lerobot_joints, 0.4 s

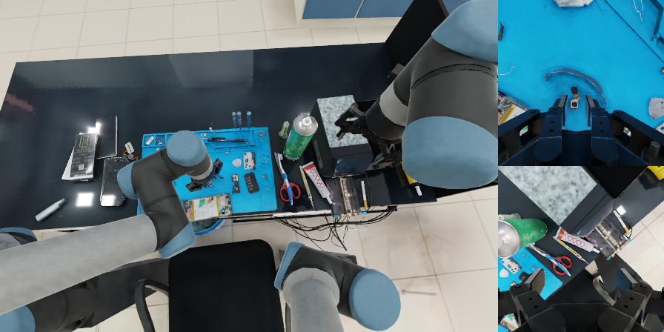R joints -204 -117 117 -88 -91 19, 320 -398 289, -4 0 -100, -67 -74 3, 85. L joints -246 -70 116 -136 -90 -105, 336 -17 29, 0 0 -100, 64 -77 0, 22. Camera 138 -138 755, 31 -2 -95, -7 -100 0
{"right_j1.pos": -203.8, "right_j2.pos": -116.7, "right_j3.pos": 116.8, "right_j4.pos": -88.0, "right_j5.pos": -90.9, "right_j6.pos": 18.5, "right_grip.pos": 100, "left_j1.pos": -245.6, "left_j2.pos": -69.6, "left_j3.pos": 116.0, "left_j4.pos": -136.4, "left_j5.pos": -89.9, "left_j6.pos": -105.2, "left_grip.pos": 26}

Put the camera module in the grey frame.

{"right_j1.pos": -203.8, "right_j2.pos": -116.7, "right_j3.pos": 116.8, "right_j4.pos": -88.0, "right_j5.pos": -90.9, "right_j6.pos": 18.5, "right_grip.pos": 100, "left_j1.pos": -245.7, "left_j2.pos": -69.0, "left_j3.pos": 116.5, "left_j4.pos": -137.4, "left_j5.pos": -89.9, "left_j6.pos": -105.2, "left_grip.pos": 27}
